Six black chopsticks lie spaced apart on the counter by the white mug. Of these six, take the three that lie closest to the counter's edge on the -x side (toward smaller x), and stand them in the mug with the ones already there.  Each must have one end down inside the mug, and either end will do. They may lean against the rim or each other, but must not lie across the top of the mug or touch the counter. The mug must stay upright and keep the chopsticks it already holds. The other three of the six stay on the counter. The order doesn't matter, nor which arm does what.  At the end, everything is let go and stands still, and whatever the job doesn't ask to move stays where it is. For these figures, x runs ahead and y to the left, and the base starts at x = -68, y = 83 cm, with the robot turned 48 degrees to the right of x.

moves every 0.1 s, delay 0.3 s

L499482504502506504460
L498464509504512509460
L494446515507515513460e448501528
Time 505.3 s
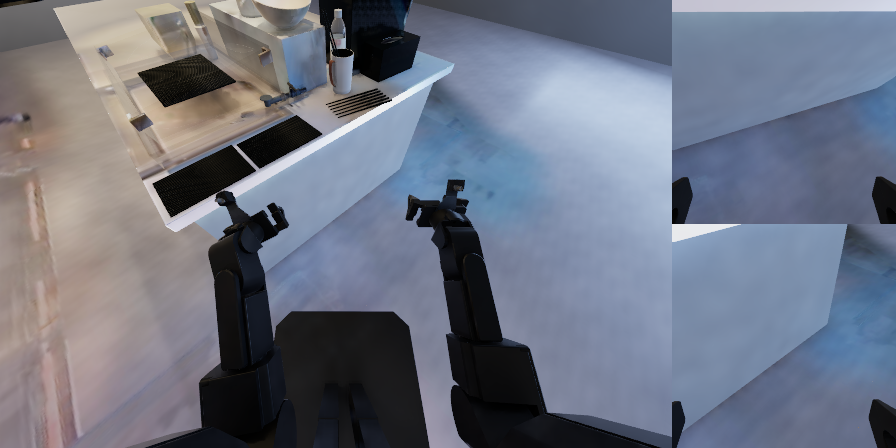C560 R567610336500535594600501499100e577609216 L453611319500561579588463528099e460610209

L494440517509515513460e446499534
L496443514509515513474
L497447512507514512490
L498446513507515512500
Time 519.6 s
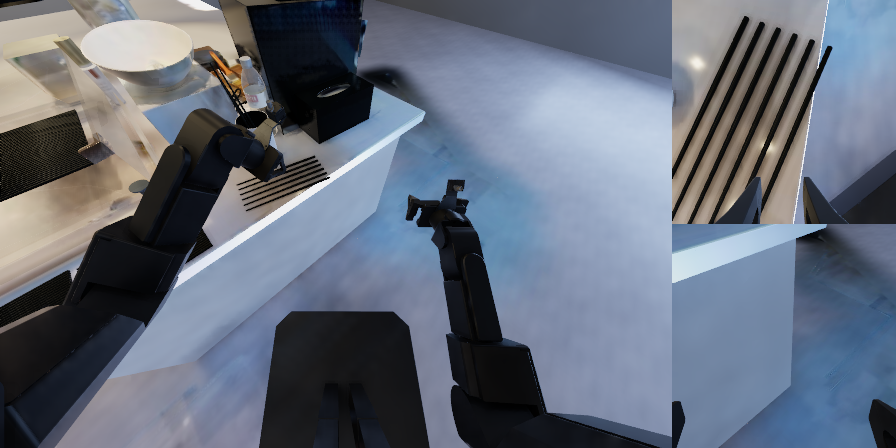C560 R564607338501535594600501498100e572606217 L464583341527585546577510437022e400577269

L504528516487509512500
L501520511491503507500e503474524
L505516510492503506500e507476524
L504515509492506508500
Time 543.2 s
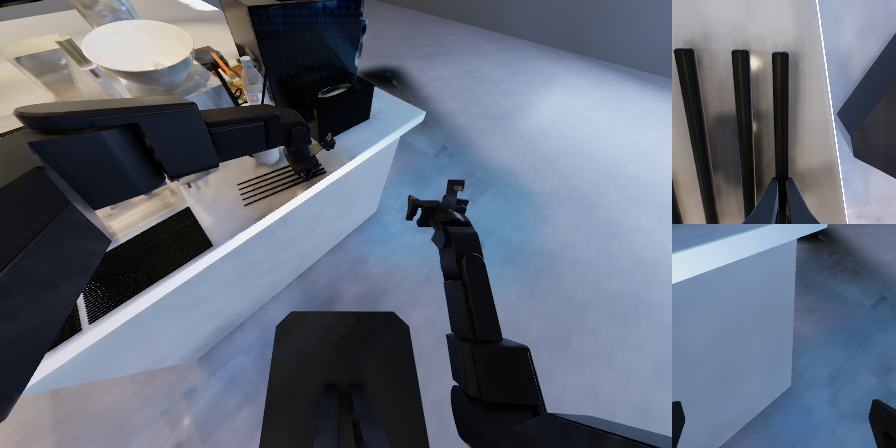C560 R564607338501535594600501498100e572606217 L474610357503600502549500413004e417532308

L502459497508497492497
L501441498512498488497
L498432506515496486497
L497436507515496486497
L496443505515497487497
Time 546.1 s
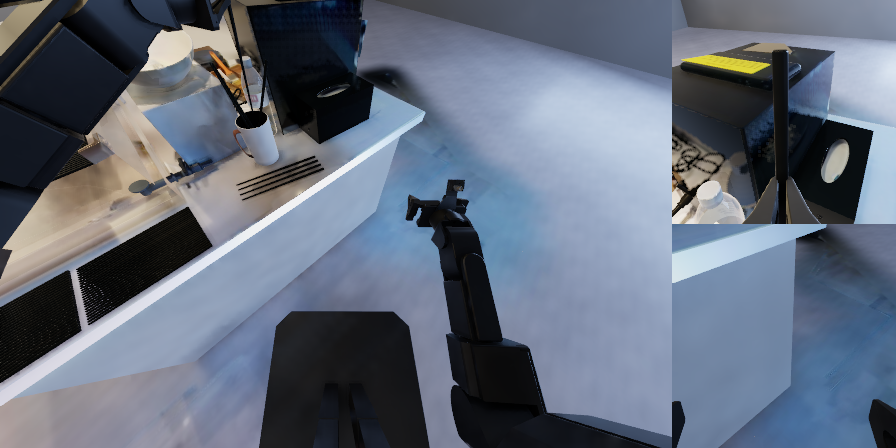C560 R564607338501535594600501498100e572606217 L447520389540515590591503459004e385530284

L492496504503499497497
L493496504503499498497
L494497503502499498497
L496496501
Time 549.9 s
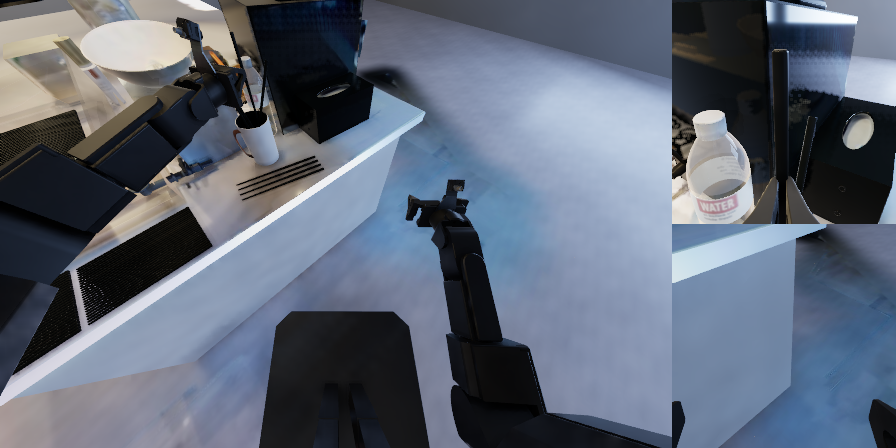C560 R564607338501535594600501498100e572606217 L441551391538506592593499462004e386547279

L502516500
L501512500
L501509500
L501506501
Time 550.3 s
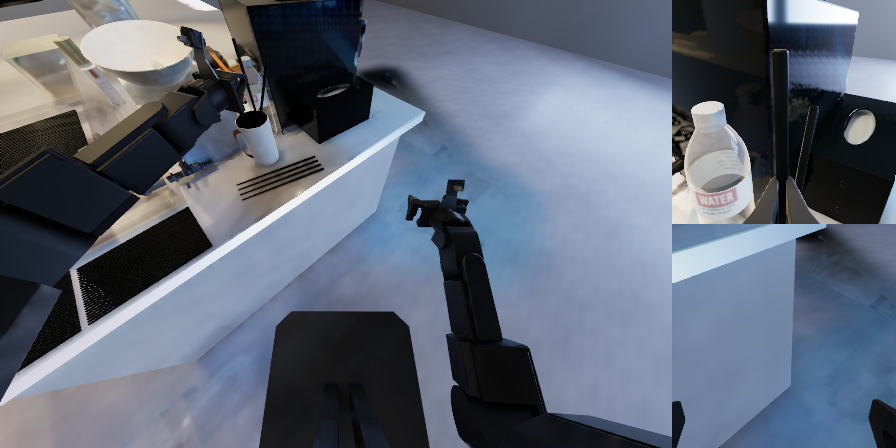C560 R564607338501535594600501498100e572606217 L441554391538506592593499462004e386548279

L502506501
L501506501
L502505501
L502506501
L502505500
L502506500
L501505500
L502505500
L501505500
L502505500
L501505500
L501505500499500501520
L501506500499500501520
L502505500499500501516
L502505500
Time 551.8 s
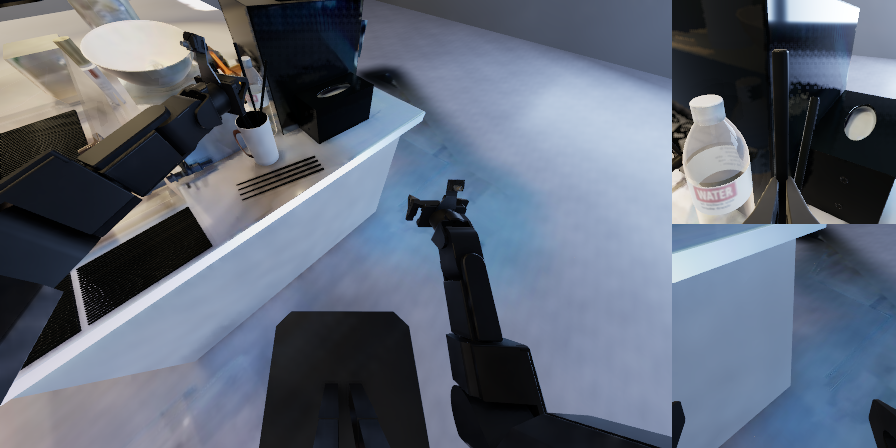C560 R564607338501535594600501498100e572606217 L441555391538506592593499462005e386548279

L502505500
L502505500
L502505500
L501505485494503505500
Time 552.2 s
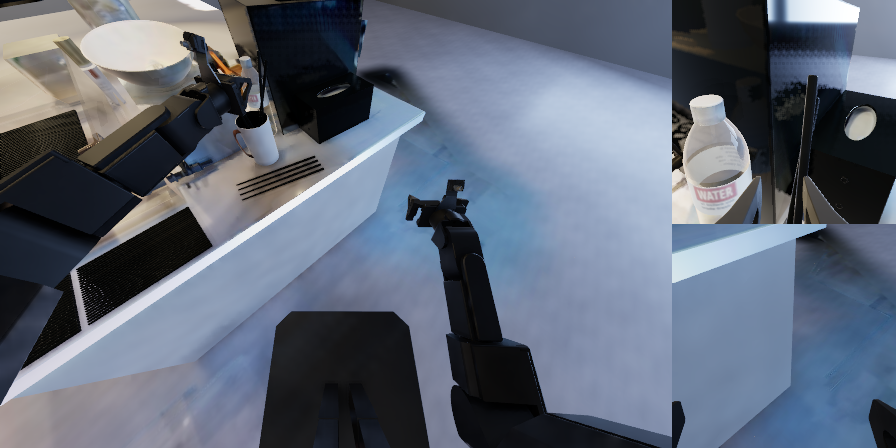C560 R564607338501535594600501498100e572606217 L441555391538506592593499462022e386548279

L501506470489505509500
L500497470493505508500
L509496475493507508500
L519505478488508511500
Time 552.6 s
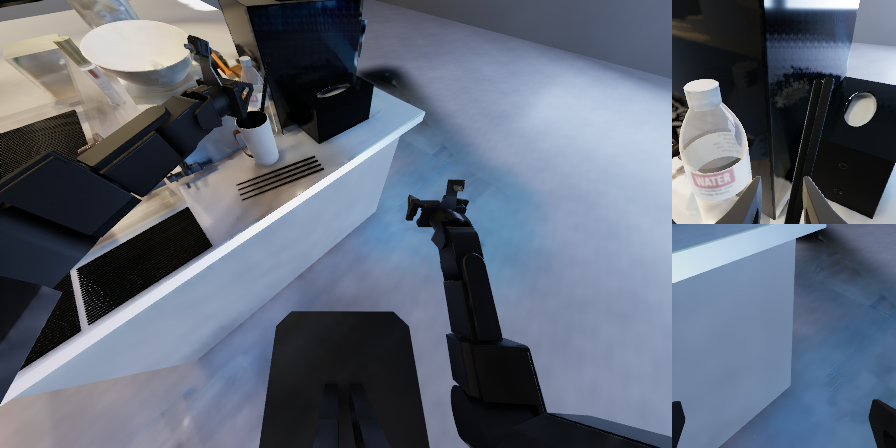C560 R564607338501535594600501498100e572606217 L441558389539515591592501461022e386547278

L529504481488510512500
L530499485489510512500
L529503488489509512500
L532506489488509511500e511496518
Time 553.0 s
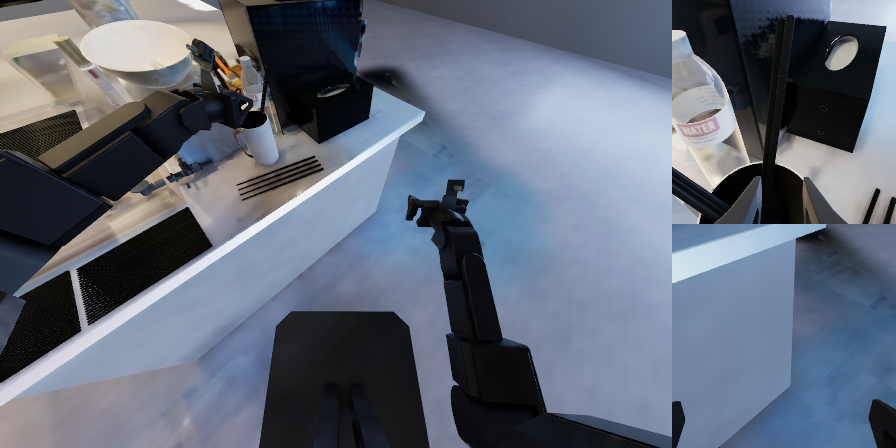C560 R564607338501535594600501498100e572606217 L443562380541535584588506454022e381543275

L535509489488510511500e515498521
L533510490488509511500
L524513492488508512500
L522516493488508512500
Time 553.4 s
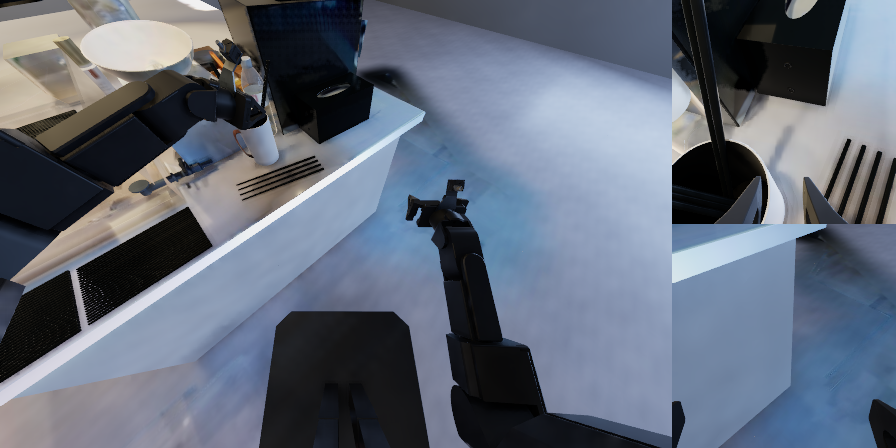C560 R564607338501535594600501498100e572606217 L452567375541558570581511443022e384539280

L517523494486507512500
L515525494486507512500
L512528496487506512500
L511530496486506512500
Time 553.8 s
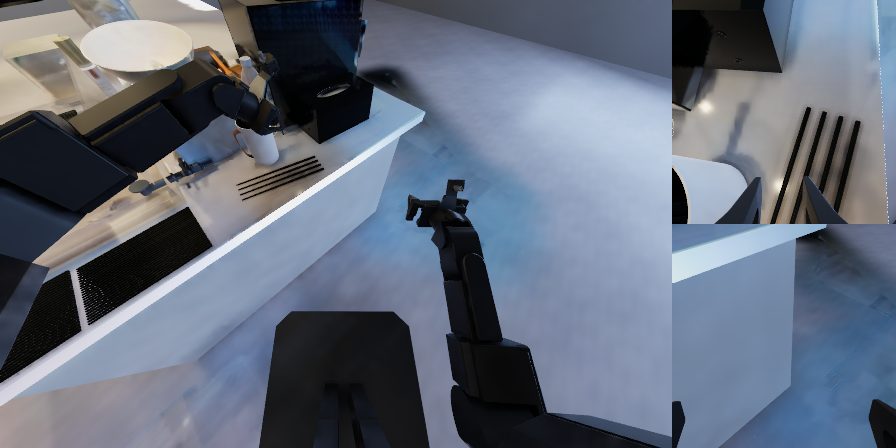C560 R564607338501535594600501498100e572606217 L462573369537576553571513431022e390537288

L509533495486506512500
L507533496486506512500e526503519
L505531496487505511500
L505526498489504509500
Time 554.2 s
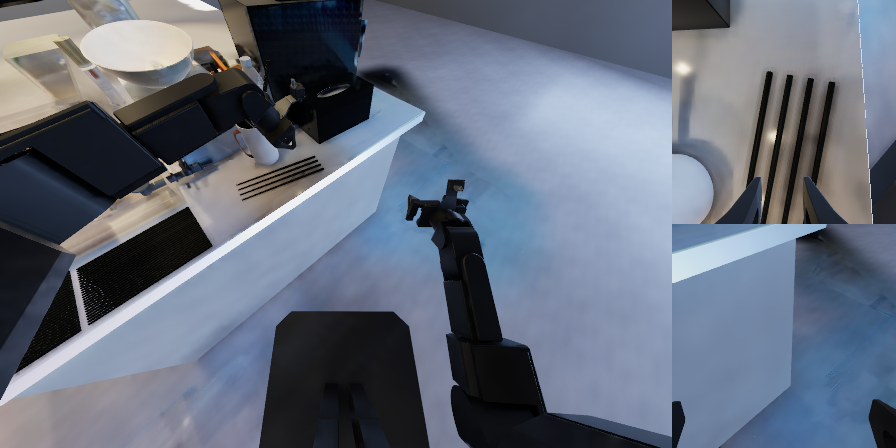C560 R564607338501535594600501498100e572606217 L467585366527591532561510421022e398537295

L503522498491503508500
L500511502495501505500
L500507502496501504500e511488509
L500507501496501504500e511486510
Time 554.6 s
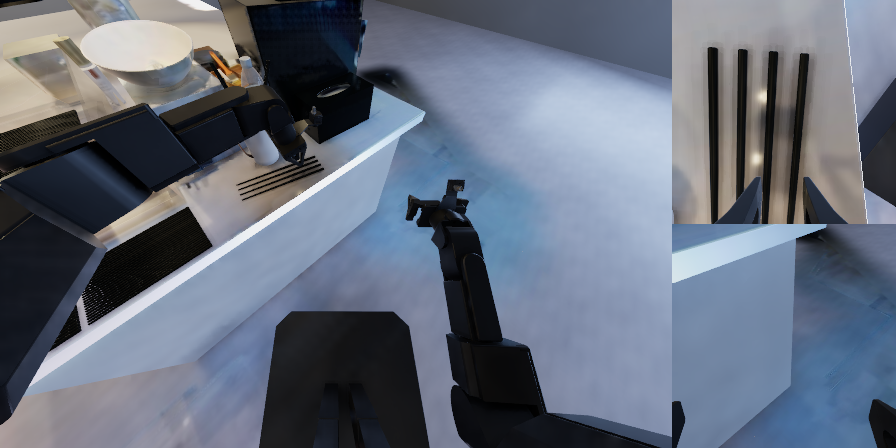C560 R564607338501535594600501498100e572606217 L470598362515598514552504415022e407538301

L500508502497502506500
L503507500497502504500
L502507500497501503500
L500506501497501503500
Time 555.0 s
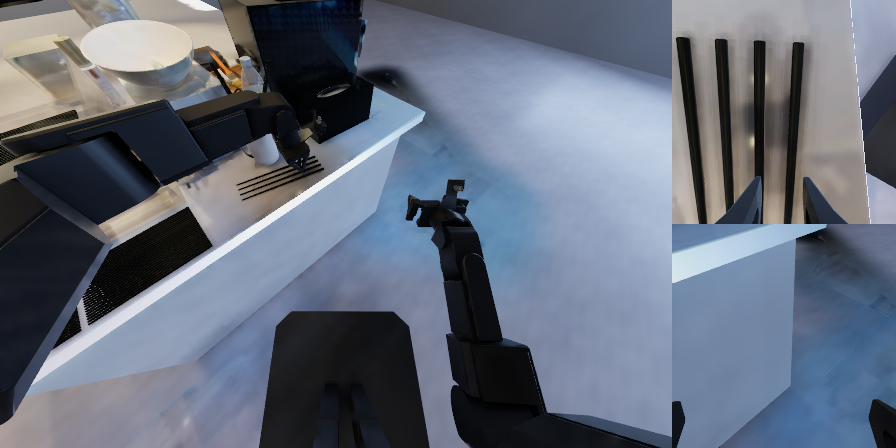C560 R564607338501535594600501498100e572606217 L471602362509599508550502414022e411536304

L500506500497501503500e510488508
L501506500497501503500e511486508
L497501503499501504500
L498498505
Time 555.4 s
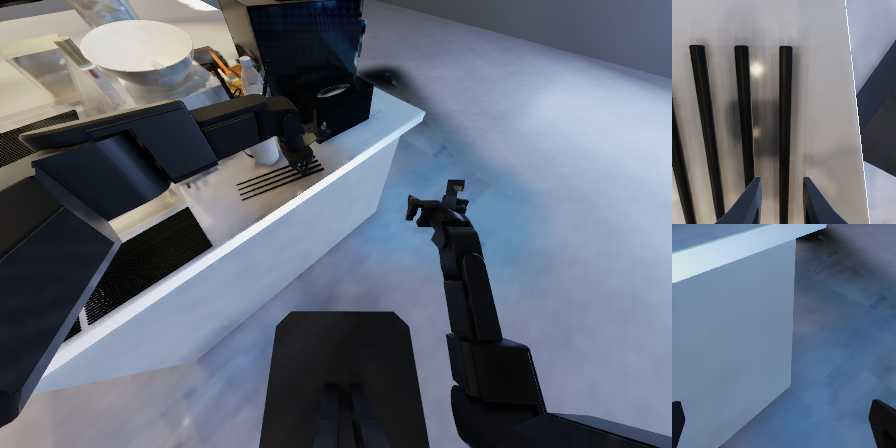C560 R564607338501535594600501498100e572606217 L472605361506600503548500412022e415536306

L499499503
L499498502
L500498502
L500498502
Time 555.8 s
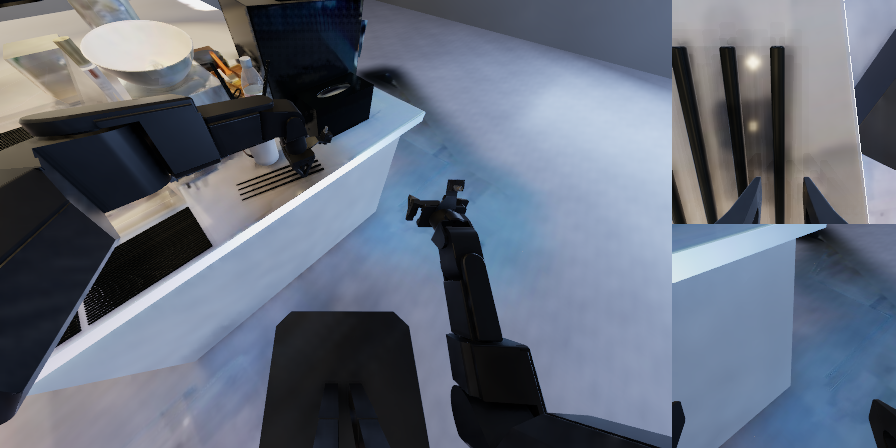C560 R564607338501535594600501498100e572606217 L472607361503600501547499412022e417534308

L500498502
L500498502
L500498502
L500498501
L500497502
L500498501
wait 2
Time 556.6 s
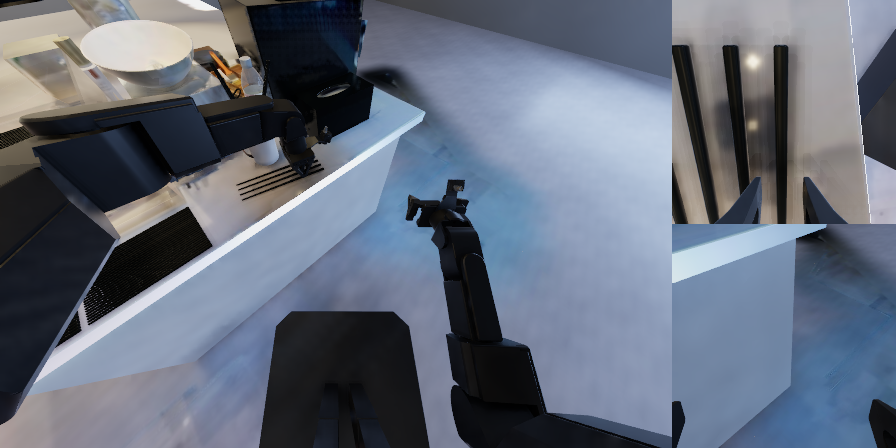C560 R564607338501535594600501498100e572606217 L472607361503600501547499412022e418533308

hold
L501503500
L501505500
L502508500
L501510499
L500511498e504498502
L499512497e503498502
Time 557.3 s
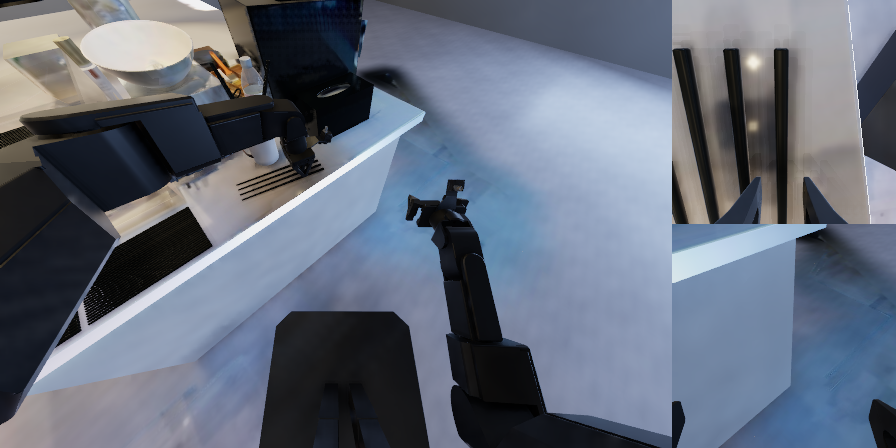C560 R564607338501535594600501498100e572606217 L472607361504600501547499412022e418533308

L498508498
L499504500
L499503500
L499503500
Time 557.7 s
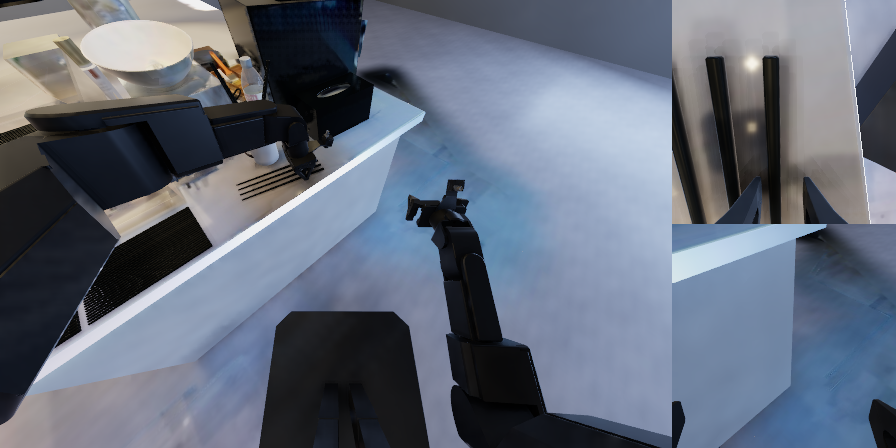C560 R564607338501535594600501498100e572606217 L473610361504600501547499412022e419533309

L498504500
L498504500
L499503500
L499503500
L498503500
L499504500
L499504500
L499503500
L499503500
L498504500500499500478
L499504500500499500478
L499503499500500500490
L499503499
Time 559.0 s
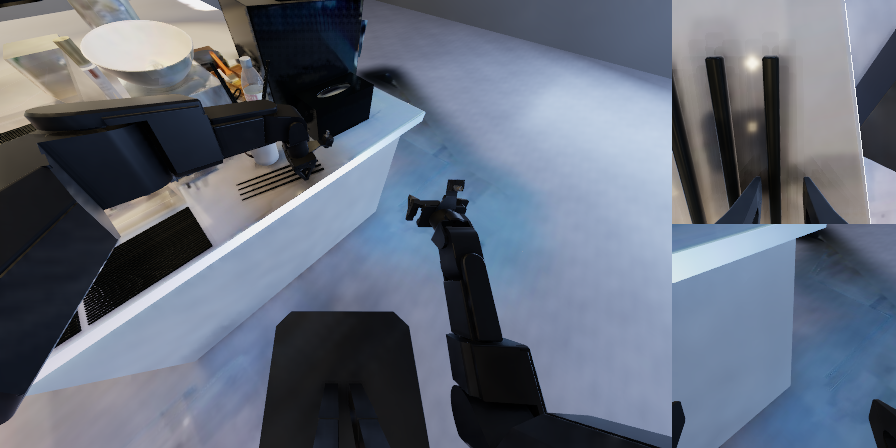C560 R564607338501535594600501498100e572606217 L473610361504600501547499412016e419533309

L499503499
L499503499
L499481500505497497497
L499460500509495492497
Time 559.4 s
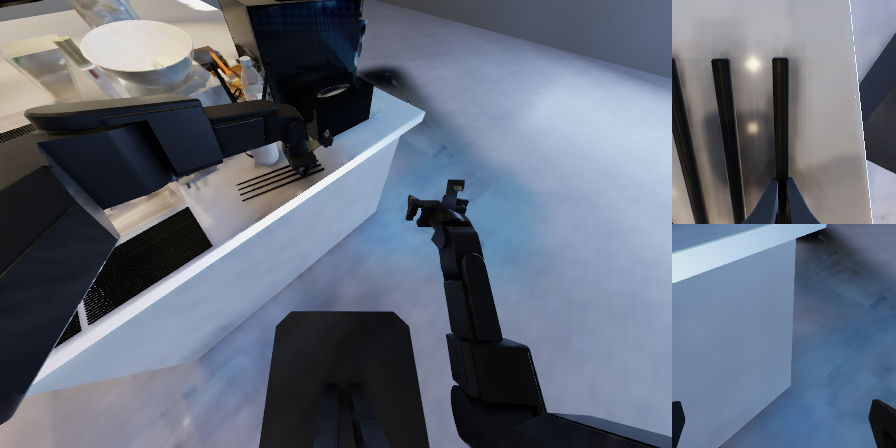C560 R564607338501535594600501498100e572606217 L473610361504600501547499412004e418532309

L499442500513497488497
L498434506515496487497
L499438506515496487497
L498444504514496487497
L495446505514496488497
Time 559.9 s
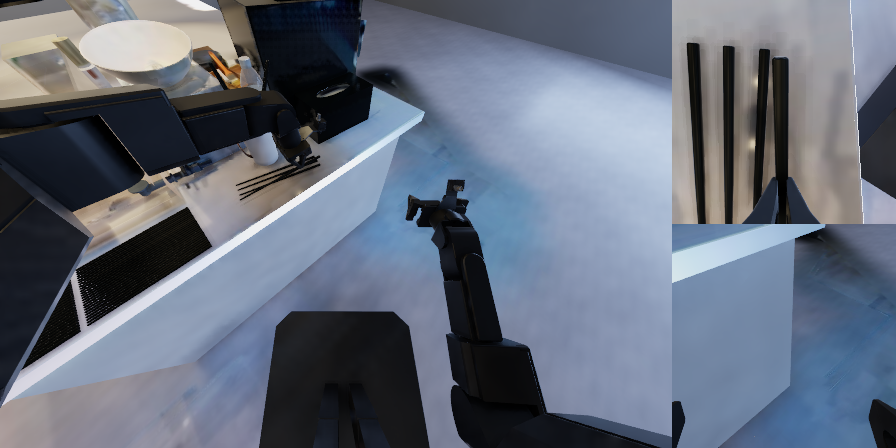C561 R567609335500535594600501499100e576608215 L473599359512598514556505417004e413531301

L493444507515495488497
L494443507515495487497e476499480
L494443505515496487497e478502481
L494446506515495487497
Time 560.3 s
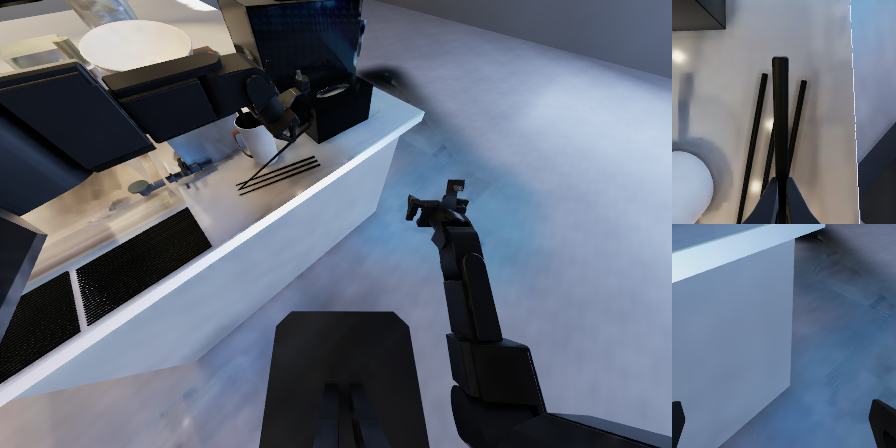C561 R567609335500535594600501499100e576608215 L471580363526591533565509424004e402526294

L492452504514494489497
L492450504514495489497
L493447504515495488497
L491446505515494488497e489505488
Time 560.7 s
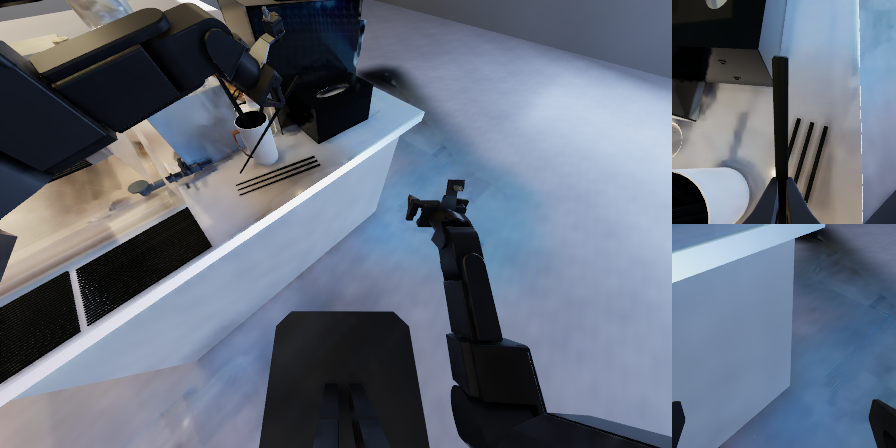C561 R567609335500535594600501499100e576608215 L468559368536577553573512433004e394525288

L491446504515495488497e491506490
L491452506514495488497
L487461507513494489497
L483468511514494488497
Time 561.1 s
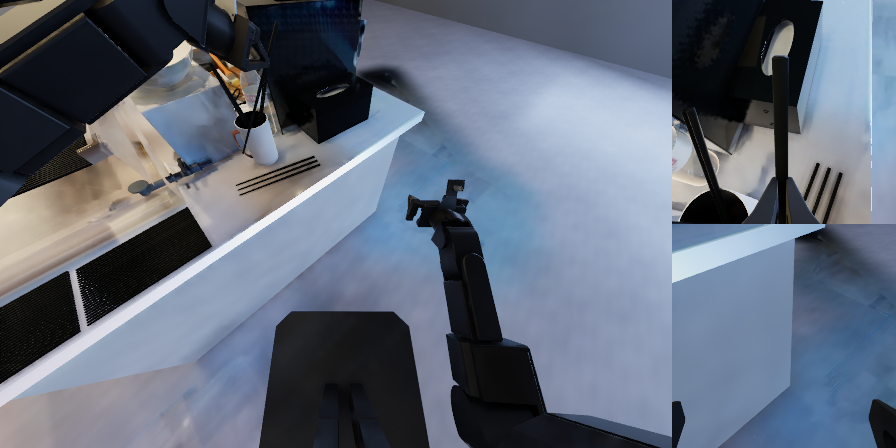C561 R567609335500535594600501499100e576608215 L464540372541558570581512442004e390525284

L479476513514494489497
L475489516511493490497
L474495517509493491497
L473499517507493493497e499517496
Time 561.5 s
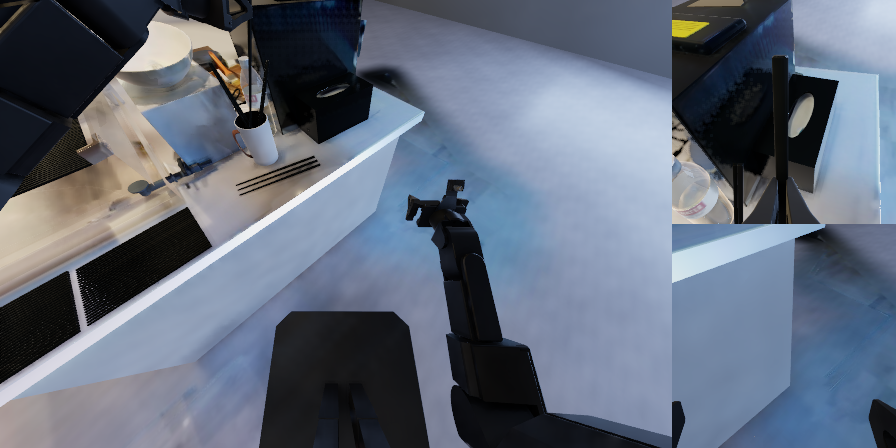C561 R567609335500535594600501499100e576608215 L460524376544535582586508450004e389527282

L481500510504495496497e500513497
L486499508503497495497
L490497508504498496497
L488498509504497496497
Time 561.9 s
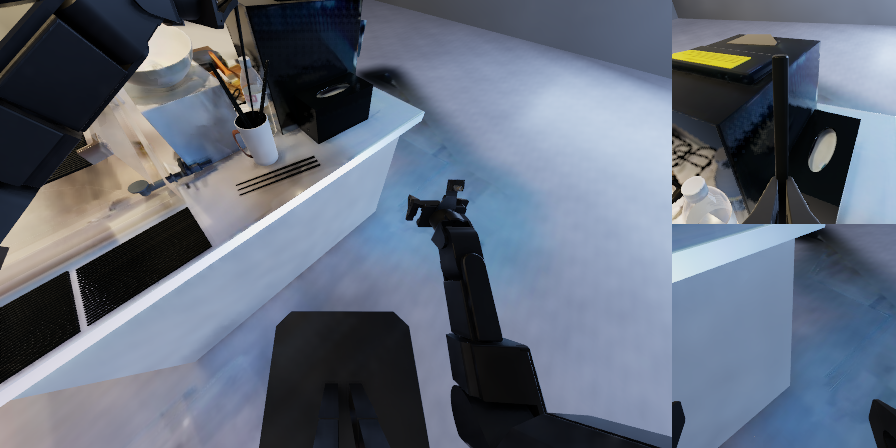C561 R567609335500535594600501499100e576608215 L453522382541520589590505458004e388531280

L491500507503498496497
L493500506502498497497
L493499506502498497497
L492498506503498497497
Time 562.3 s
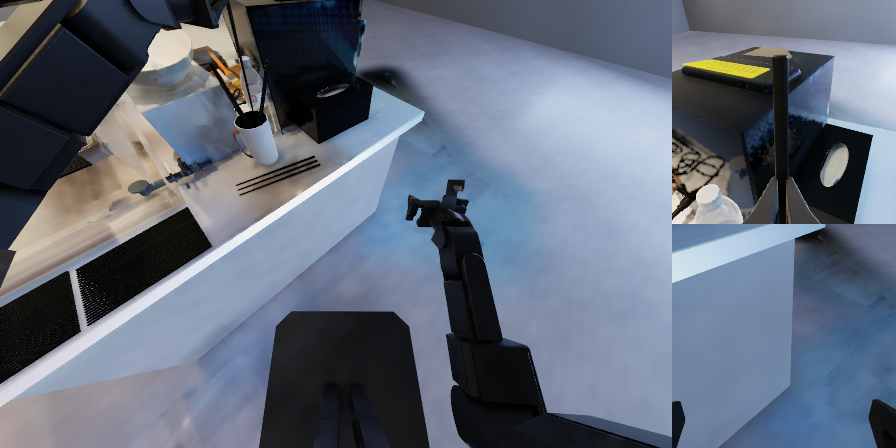C561 R567609335500535594600501499100e576608215 L449521385539513591592502460004e388533279

L491500506503498497497
L494501504502499498497
L497501502
L499499501
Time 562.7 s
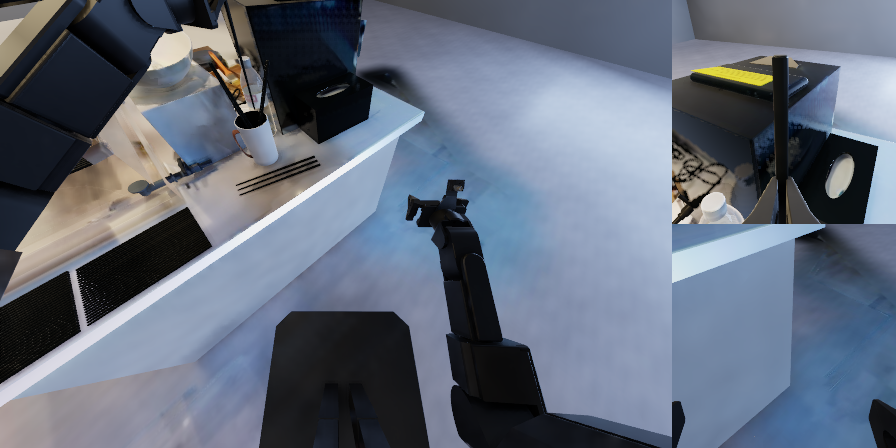C561 R567609335500535594600501499100e576608215 L447521387538509592593501462004e388535279

L498498500
L498498500
L498498500
L498498500
L498498500
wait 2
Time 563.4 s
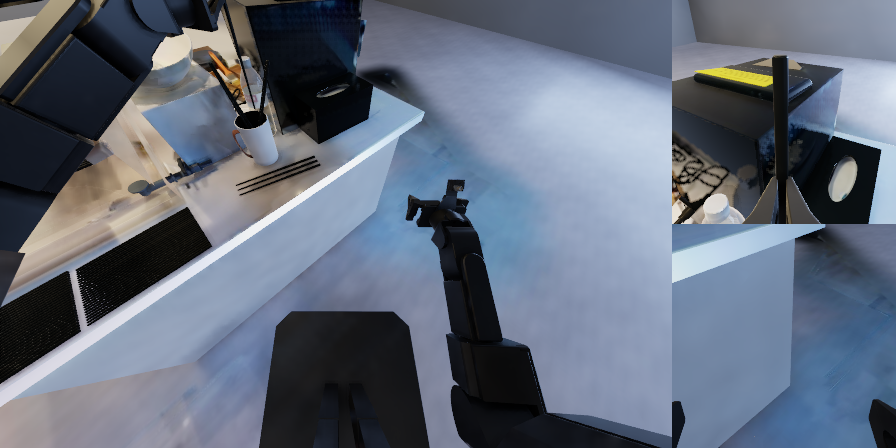C561 R567609335500535594600501499100e576608215 L446521388537507592593500463004e388535279

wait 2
L500515500
L500530499
L499537498
L498537498
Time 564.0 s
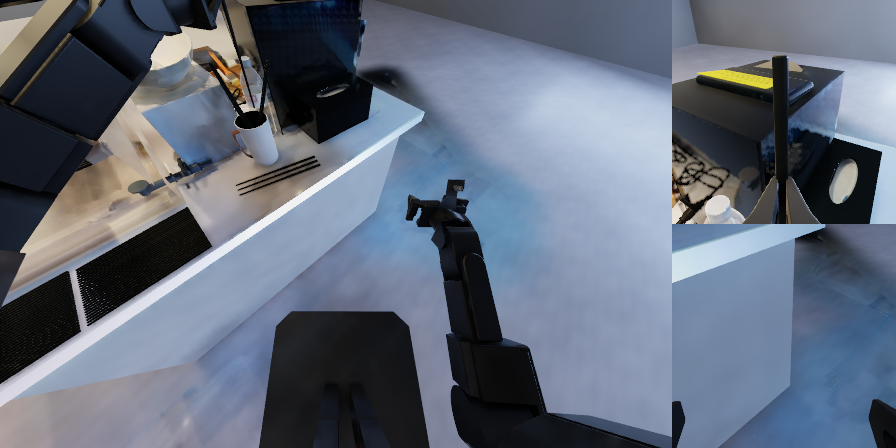C561 R567609335500535594600501499100e576608215 L446521388537506593593500463004e388536279

L498535498
L497535498
L497541498497499501497e502518494
L497537499e502518494
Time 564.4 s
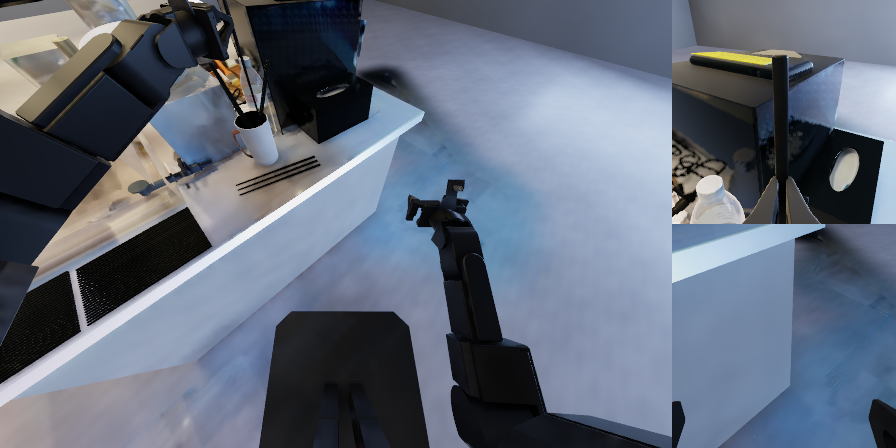C561 R567609335500535594600501499100e576608215 L446532387538505593593499462004e388541277

L498533499
L499518500
L498513500
L499513500
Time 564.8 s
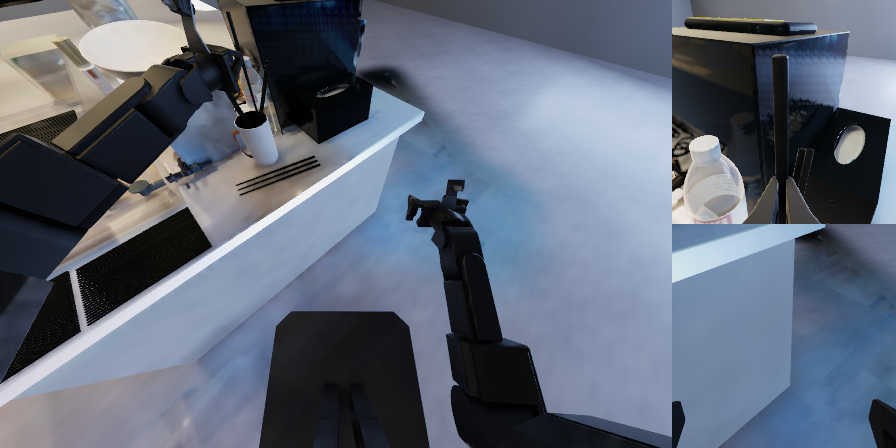C561 R567609335500535594600501499100e576608215 L446546386537506593593500463004e389547275

L499519499
L500518499
L501514500
L501512500
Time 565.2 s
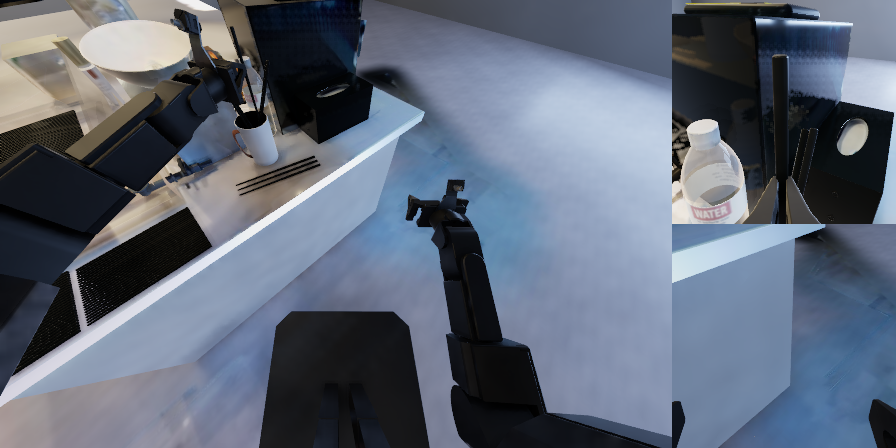C561 R567609335500535594600501499100e576608215 L445551386536506593593499463004e389549274

L501513499
L501514499
L502514499
L502511499
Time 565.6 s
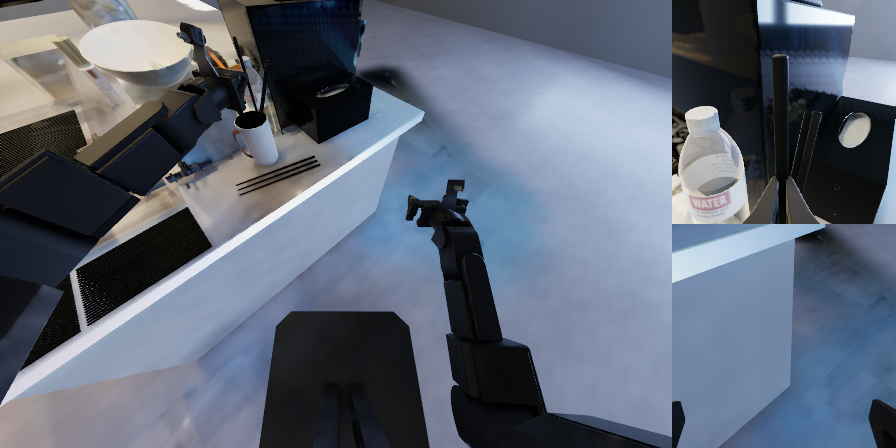C561 R567609335500535594600501499100e576608215 L445554386536505593593499464004e389551274

L502508499
L501506500
L501505500
L501504500
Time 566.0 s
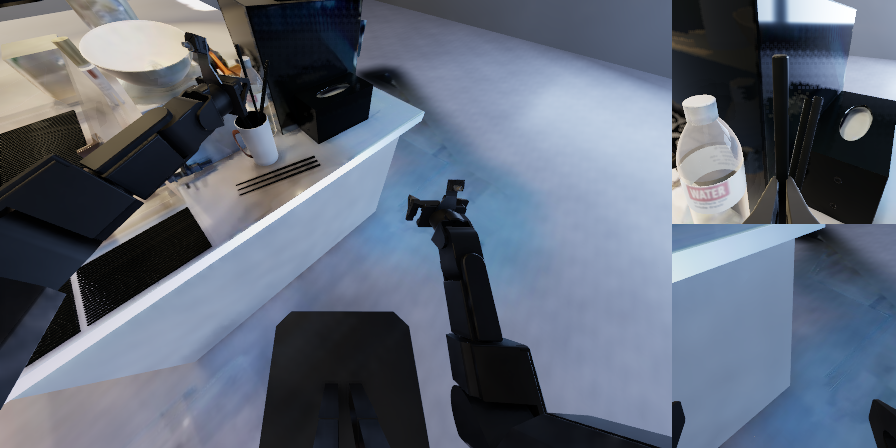C561 R567609335500535594600501499100e576608215 L445557386536506593593499464004e390552274

L502504499
L502504499
L502504499
L502504499
L502504499
L501502500
L501501500
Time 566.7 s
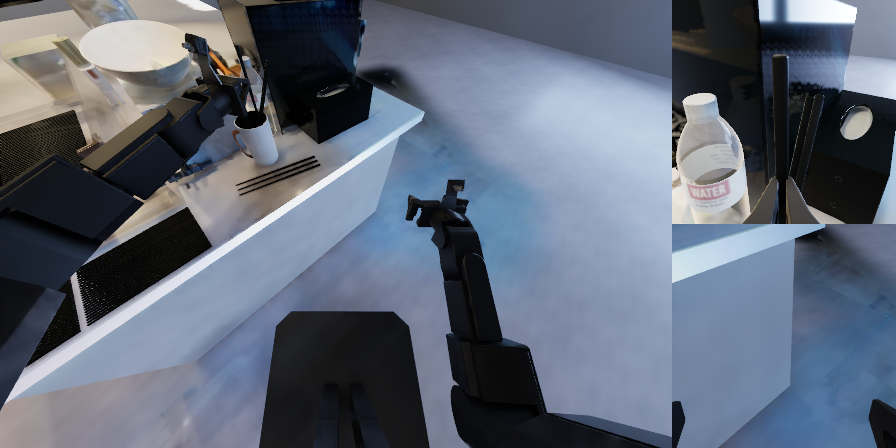C561 R567609335500535594600501499100e576608215 L445557386536506593593499464004e390552274

hold
hold
L500500500500500500527
L500500500500500500527
L500500500500500500521
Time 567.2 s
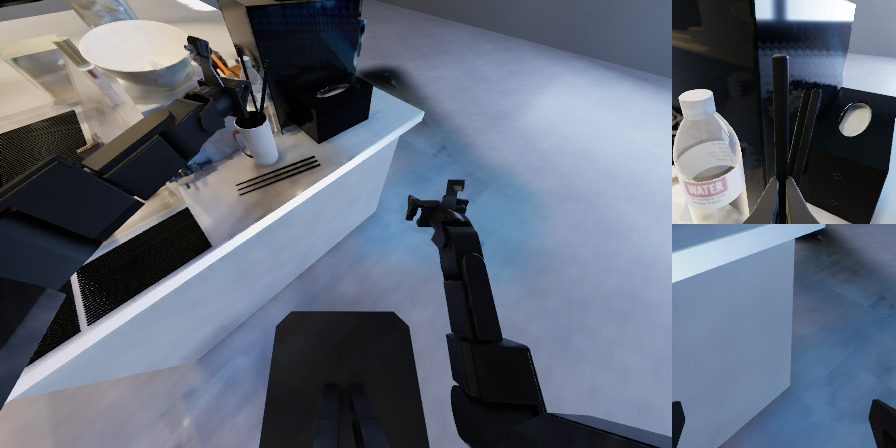C561 R567609335500535594600501499100e576608215 L445558386537507593593499463004e390552274

hold
hold
hold
hold
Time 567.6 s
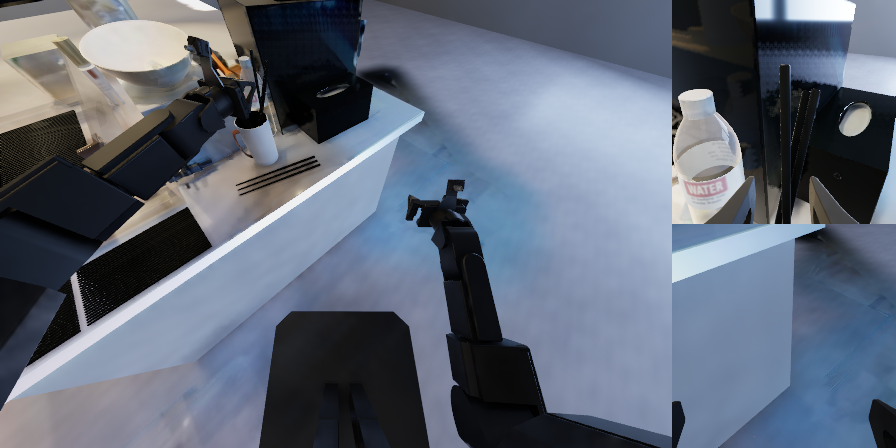C561 R567609335500535594600501499100e576608215 L445558386537507593593499463029e390552274

L497497486
L494495471
L497495469
L496489470
